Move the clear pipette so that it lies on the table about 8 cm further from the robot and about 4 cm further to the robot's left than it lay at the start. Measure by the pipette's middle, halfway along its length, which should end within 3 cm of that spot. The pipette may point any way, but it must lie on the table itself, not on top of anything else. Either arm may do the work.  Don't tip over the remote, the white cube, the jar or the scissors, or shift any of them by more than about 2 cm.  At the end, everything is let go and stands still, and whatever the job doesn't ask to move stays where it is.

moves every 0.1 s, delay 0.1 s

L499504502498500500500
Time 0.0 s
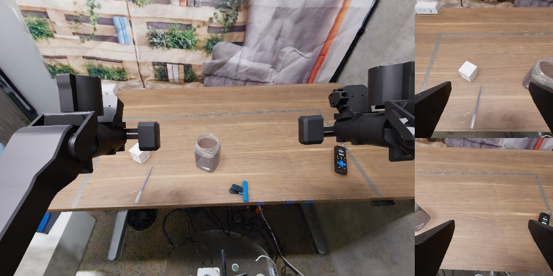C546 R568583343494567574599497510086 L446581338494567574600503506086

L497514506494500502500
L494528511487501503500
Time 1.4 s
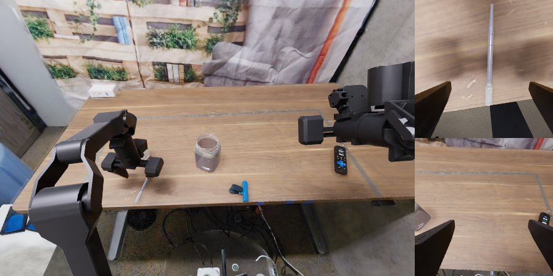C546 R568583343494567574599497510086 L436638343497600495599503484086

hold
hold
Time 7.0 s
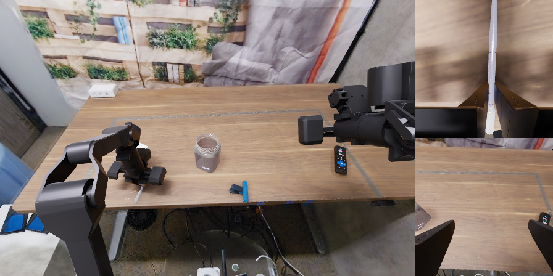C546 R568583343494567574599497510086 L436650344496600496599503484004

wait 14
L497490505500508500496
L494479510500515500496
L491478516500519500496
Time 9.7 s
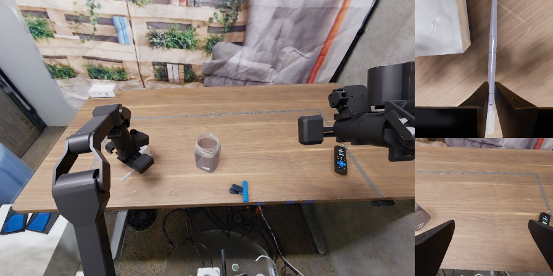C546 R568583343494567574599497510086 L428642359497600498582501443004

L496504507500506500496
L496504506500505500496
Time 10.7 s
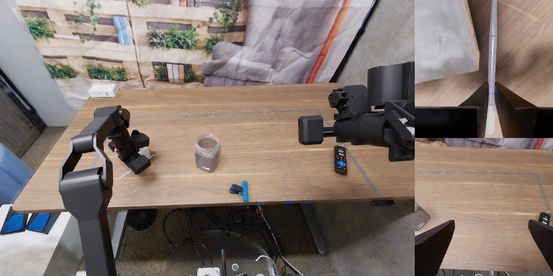C546 R568583343494567574599497510086 L426646362497600498574501432004

L499505501500503500496
L500506500500503500496
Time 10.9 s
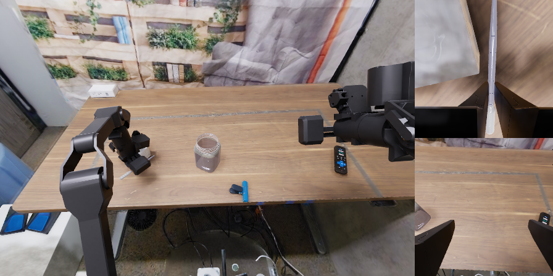C546 R568583343494567574599497510086 L426647363497600498572501431004

L499505501500503500496
L499505502500503500496
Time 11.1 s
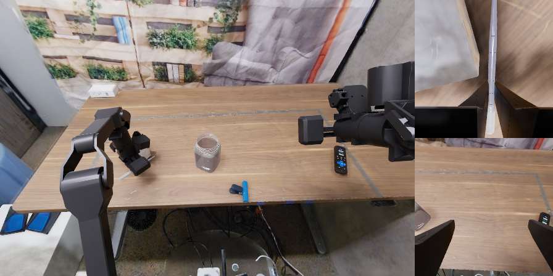C546 R568583343494567574599497510086 L426648363497600498571501430004

L499505502500503500496
L498503501
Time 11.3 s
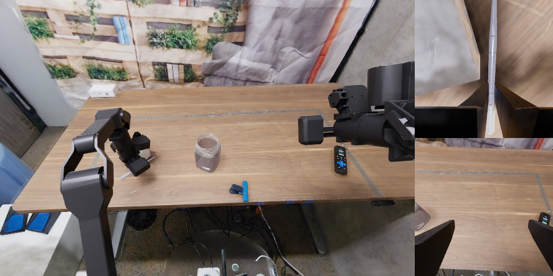C546 R568583343494567574599497510086 L426649363497600498570501428004

hold
hold
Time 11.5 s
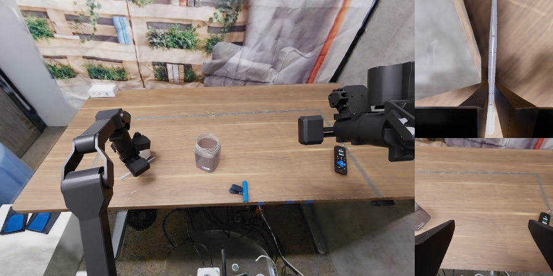C546 R568583343494567574599497510086 L426649363497600498569501427004

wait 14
L500500500500501500522
L500500501500501500522
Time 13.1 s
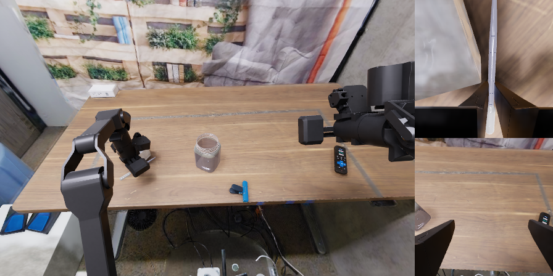C546 R568583343494567574599497510086 L426650363497600498569501427005

L500500500500500500519
hold
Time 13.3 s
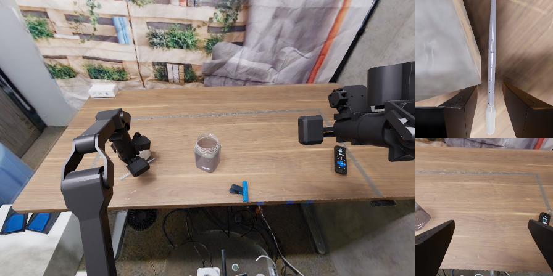C546 R568583343494567574599497510086 L426650363497600498568501427027

hold
hold
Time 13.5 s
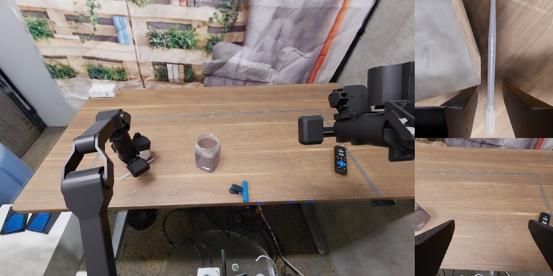C546 R568583343494567574599497510086 L426650363497600498568501427026

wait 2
L500484498
L500469496
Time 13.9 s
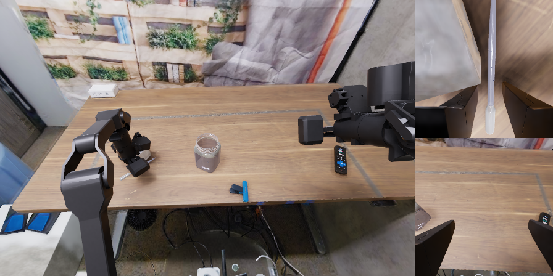C546 R568583343494567574599497510086 L426649363497600498568501427026

L501462493500500500540
L503463489500500500540
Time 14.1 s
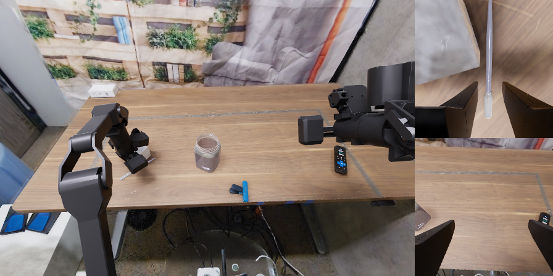C546 R568583343494567574599497510086 L426642362497600498568501427033

L503467484500500500540
L503468481500500500525
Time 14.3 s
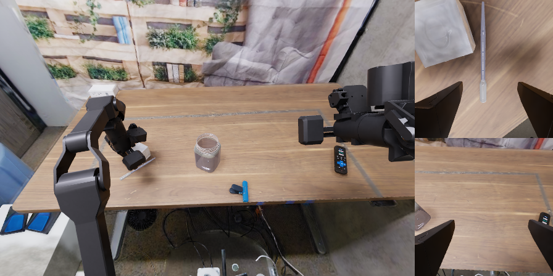C546 R568583343494567574599497510086 L426635360497600498568501427067

L502482488499500500512
L501494496
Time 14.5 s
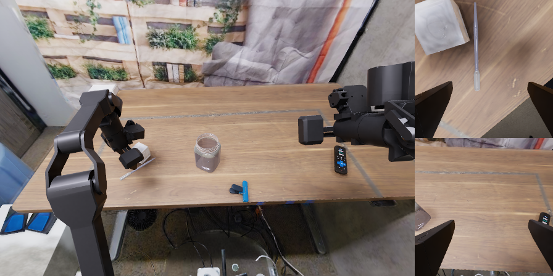C546 R568583343494567574599497510086 L427629357497600499568501427084

hold
hold
